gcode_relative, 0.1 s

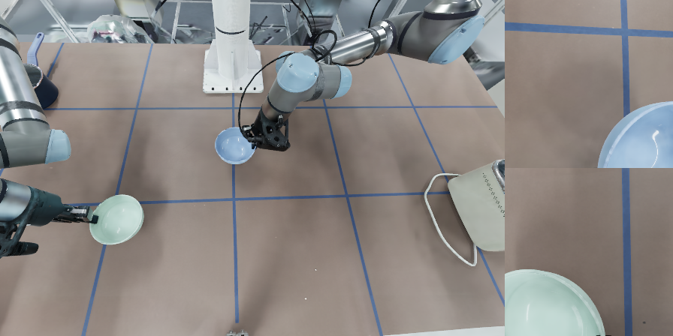R 671 -391 109, 0 24 -97, -2 -97 -24, 3. L 447 65 102, -1 -25 -97, -2 -97 25, 3. Camera 808 5 708, -42 7 -91, 6 100 5

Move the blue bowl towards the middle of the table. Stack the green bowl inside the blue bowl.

T1 G91 G1 X0.0 Y0.0 Z0.0 A0.0 B0.0 C0.0 S0.0
T2 G91 G1 X0.0 Y0.0 Z0.0 A0.0 B0.0 C0.0 S0.0
